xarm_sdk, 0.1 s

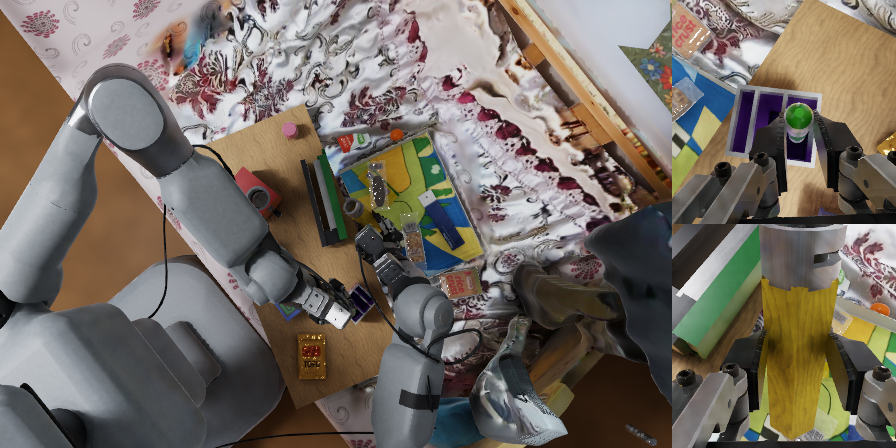R 521 -25 193, 17 62 -77, 96 5 26, 37. L 367 -154 211, 18 -50 -84, -95 -32 -1, 17. Camera 438 -45 1390, 2 5 -100, 78 -63 -1
right.set_servo_cartesian([520.6, -25.1, 193.5, 161.3, -36.0, 104.5])
right.set_gripper_position(309)
left.set_servo_cartesian([367.1, -153.6, 211.1, -179.4, -32.4, -71.5])
left.set_gripper_position(141)

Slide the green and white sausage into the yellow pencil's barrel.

right.set_servo_cartesian([520.6, -25.0, 193.6, 161.3, -36.1, 104.5])
right.set_gripper_position(0)
left.set_servo_cartesian([367.1, -153.6, 211.1, -179.3, -32.4, -71.5])
left.set_gripper_position(49)
